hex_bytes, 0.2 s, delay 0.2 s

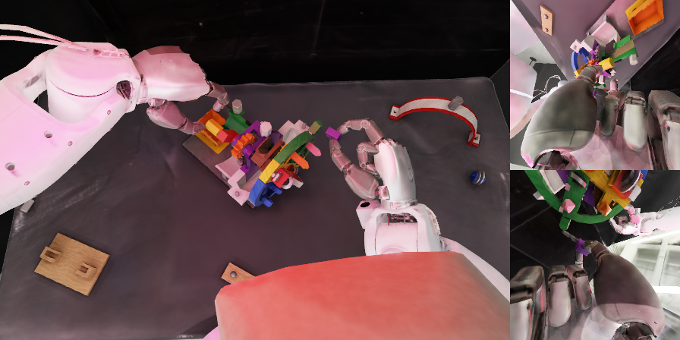R 145 570 290, -74 21 64, -57 32 -76, 11, tips -43 -84 195, -41 -102 194, -25 -78 97, -5 -81 91, 14 -87 81. L -84 548 317, 24 97 4, 61 -18 77, 30, tips -47 75 196, -46 115 197, -27 76 99, -5 79 94, 13 84 84. Camera 803, 0 93 37, 100 0 0

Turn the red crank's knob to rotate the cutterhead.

8597CD823856763939FFF8008008008008008008008008008008008008008008008067F68018057F9803B1C800800800800800800800800800800800800800800800
